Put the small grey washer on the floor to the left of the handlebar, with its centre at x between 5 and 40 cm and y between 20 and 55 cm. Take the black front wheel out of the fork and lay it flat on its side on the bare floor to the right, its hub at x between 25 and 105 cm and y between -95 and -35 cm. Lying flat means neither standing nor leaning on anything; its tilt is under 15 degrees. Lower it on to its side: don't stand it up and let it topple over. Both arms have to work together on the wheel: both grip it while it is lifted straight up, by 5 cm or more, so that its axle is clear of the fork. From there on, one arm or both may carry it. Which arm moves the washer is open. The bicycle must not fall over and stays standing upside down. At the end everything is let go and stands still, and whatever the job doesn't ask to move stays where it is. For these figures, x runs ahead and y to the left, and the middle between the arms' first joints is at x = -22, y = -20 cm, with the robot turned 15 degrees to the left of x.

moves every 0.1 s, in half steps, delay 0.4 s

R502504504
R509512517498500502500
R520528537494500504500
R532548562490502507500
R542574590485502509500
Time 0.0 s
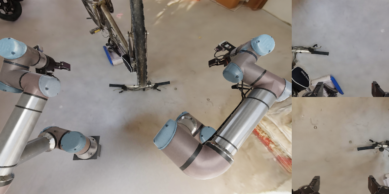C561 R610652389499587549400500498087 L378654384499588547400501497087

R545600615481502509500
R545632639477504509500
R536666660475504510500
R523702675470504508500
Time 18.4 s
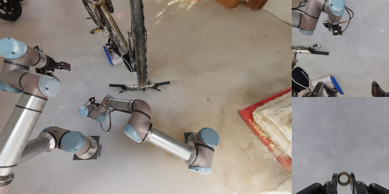C561 R402790393519580557405500532025 L378654384499588547400501497087

hold
R502506500
R502510500
R502514500
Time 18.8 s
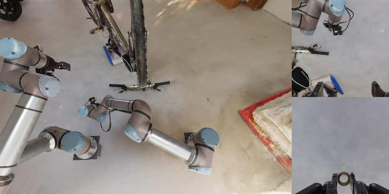C561 R402791393519580557405500532025 L378654384499588547400501497087

R502516500
R500514500
R500514500
R500512500
R500512500
R500510500
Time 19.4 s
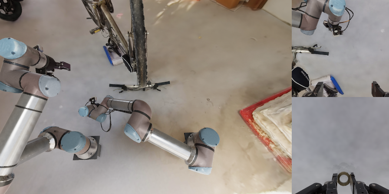C561 R402792393520580557405500532025 L378654384499588547400501497087

R500510500
R500508500
R500508500
R500508500
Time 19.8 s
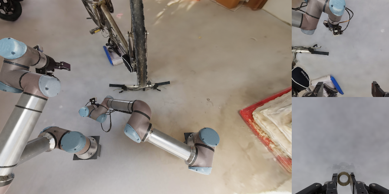C561 R402794393520580557405500532025 L378654384499588547400501497087

R500508500
R500508500
R500508500
R500508500
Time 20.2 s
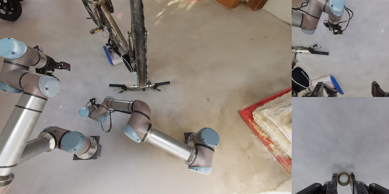C561 R402795393520580557405500532025 L378654384499588547400501497087

R500508500
R500508500
R498506500
hold
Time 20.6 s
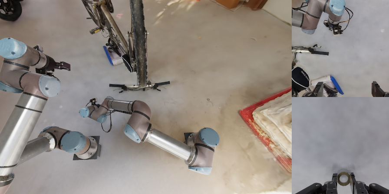C561 R402796393520580557405500532025 L378654384499588547400501497087

hold
hold
hold
R500500500500500500521
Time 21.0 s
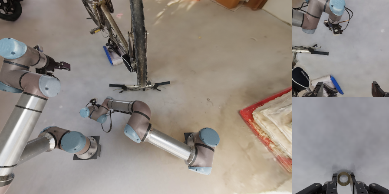C561 R402797393520580557405500532025 L378654384499588547400501497087

R502500500500500500521
R502500500500500500521
R502498500500500500521
R502498500500500500519
